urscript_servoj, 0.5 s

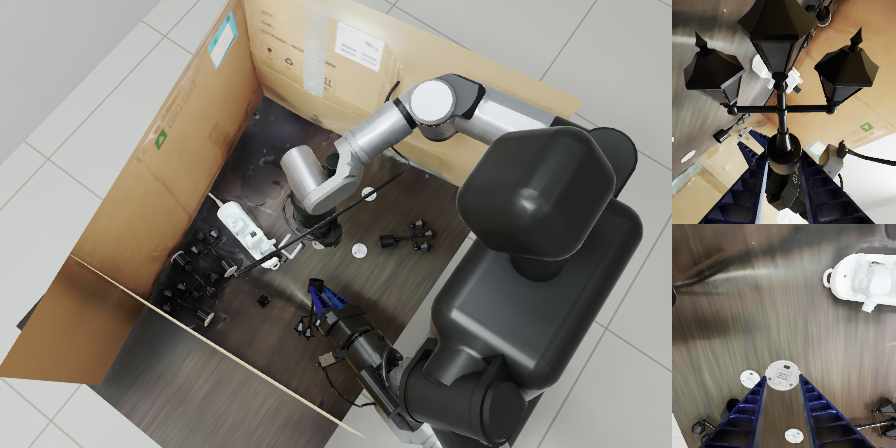R joints -94 -17 88 -62 81 -69 69, 364 56 93, -11 14 -98, 99 -8 -12, 36. L joints 40 21 -20 -128 49 0 3, 293 159 138, 93 -23 -30, 38 58 72, 33. Camera 130 318 1344, 17 -24 -96, -81 -59 0
servoj([-1.6389, -0.2906, 1.5406, -1.0880, 1.4135, -1.2016, 1.2103]) # right
rq_move(167) # right
servoj([0.7050, 0.3736, -0.3495, -2.2268, 0.8587, -0.0005, 0.0567]) # left
rq_move(174) # left

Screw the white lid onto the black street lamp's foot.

servoj([-1.6157, -0.3209, 1.4152, -1.0487, 1.3395, -1.2590, 0.4391]) # right
rq_move(195) # right
servoj([0.6645, 0.4635, -0.4089, -2.1865, 0.9259, -0.1388, -0.0370]) # left
rq_move(255) # left
